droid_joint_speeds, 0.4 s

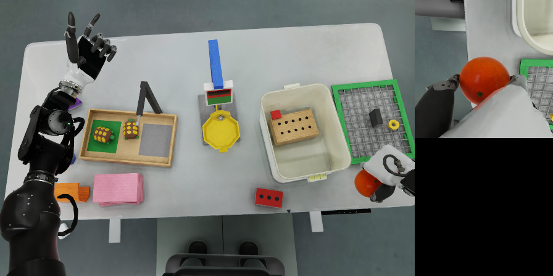R joints 108 -70 -62 108 -107 4 -5, 292 -391 34, -16 -11 -98, 98 6 -17, 68, tips 45 80 228, 54 168 222, 11 109 168, -6 123 161, -22 138 155. L joints -51 20 -50 -27 -4 -26 2, 639 285 235, 62 -51 60, 63 -14 -77, 94, tips -70 60 227, -75 178 213, -16 105 170, 1 120 164, 17 134 159. Camera 160 -10 869, 29 5 -96, 1 -100 -5

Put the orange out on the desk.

[-0.22, 0.15, 0.04, -0.06, 0.07, -0.13, -0.13, 0.48, 0.000, 0.000, 0.000, 0.000, 0.000, 0.000, 0.000, 0.000, 0.000, 0.000, 0.000, 0.000, 0.000, 0.000, 0.000, 0.00, 0.00, 0.00, 0.00, 0.00, 0.00, 0.00, 0.00, 0.000, 0.000, 0.000, 0.000, 0.000, 0.000, 0.000, 0.000, 0.000, 0.000, 0.000, 0.000, 0.000, 0.000, 0.000]
